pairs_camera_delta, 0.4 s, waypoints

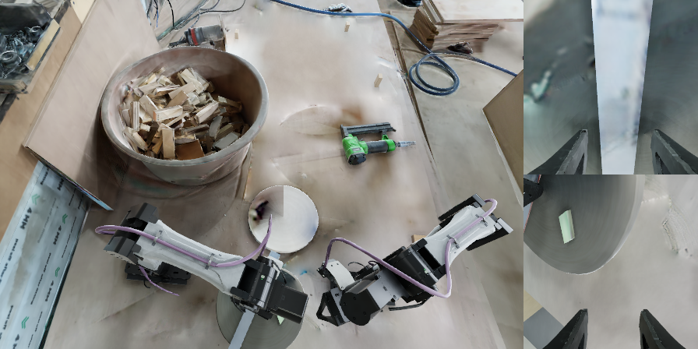R 151 318 664, -47 60 64, 81 2 58, 35. L -16 312 722, -3 48 87, 91 38 -18, 42. Camera 937, 2 -49 -87

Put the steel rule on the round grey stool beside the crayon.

R: position x=+0 y=+0 z=+0 rotation rx=-0.1 ry=+0.0 rz=-0.2 grip=+1 | L: position x=-9 y=-18 z=-27 rotation rx=-0.2 ry=-0.4 rz=+0.3 grip=+1
